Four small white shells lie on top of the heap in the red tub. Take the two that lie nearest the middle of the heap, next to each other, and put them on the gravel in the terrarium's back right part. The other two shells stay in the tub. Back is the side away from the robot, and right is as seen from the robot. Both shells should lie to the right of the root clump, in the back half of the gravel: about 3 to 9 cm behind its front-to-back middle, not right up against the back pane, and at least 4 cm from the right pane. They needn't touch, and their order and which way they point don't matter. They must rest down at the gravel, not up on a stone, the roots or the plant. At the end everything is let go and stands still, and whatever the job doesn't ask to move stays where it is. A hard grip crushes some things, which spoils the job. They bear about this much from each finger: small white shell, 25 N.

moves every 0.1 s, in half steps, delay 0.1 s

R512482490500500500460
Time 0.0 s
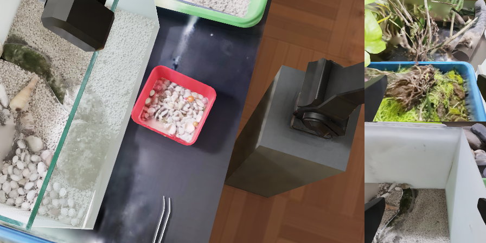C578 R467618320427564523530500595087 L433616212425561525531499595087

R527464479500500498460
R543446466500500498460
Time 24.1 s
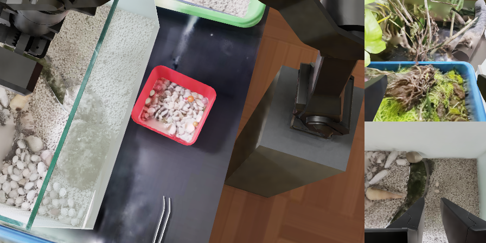C578 R450648315459590516532498595015 L433616212425561525531499595087

R511460496
R504486497
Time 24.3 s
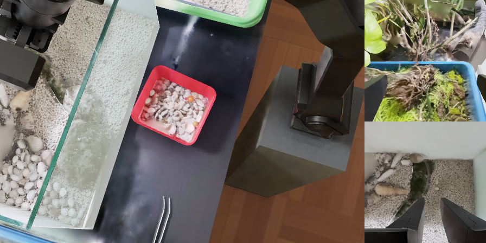C578 R452642314457589515531500595015 L433616212425561525531499595087

hold
hold
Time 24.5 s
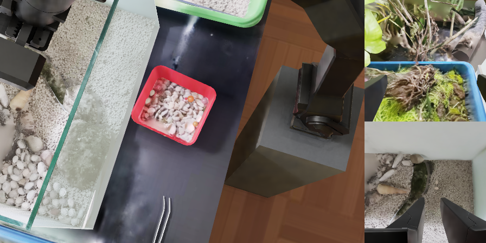C578 R452641314457589515531500595015 L433616212425561525531499595087

hold
hold
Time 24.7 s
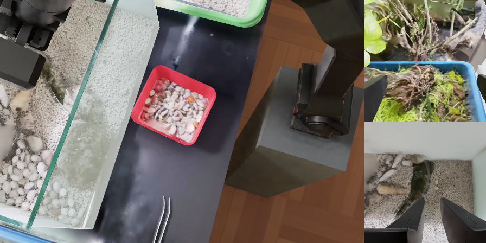C578 R452641314457589515531500595015 L433616212425561525531499595087

hold
hold
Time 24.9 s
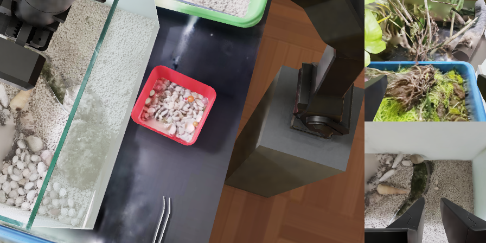C578 R452641314457589515531500595015 L433616212425561525531499595087

hold
hold
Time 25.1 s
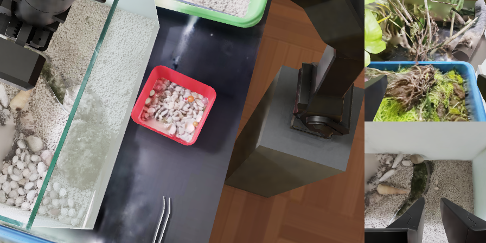C578 R452641314457589515531500595015 L433616212425561525531499595087

hold
hold
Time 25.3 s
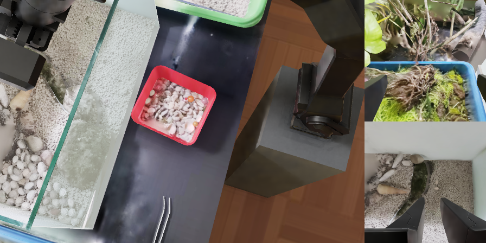C578 R452641314457589515531500595015 L433616212425561525531499595087

hold
hold
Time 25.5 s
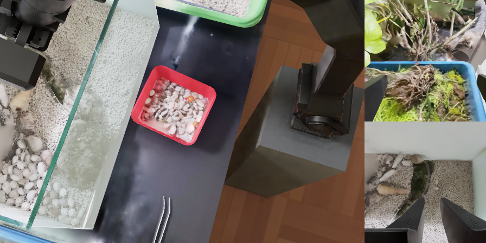C578 R452641314457589515531500595015 L433616212425561525531499595087

done
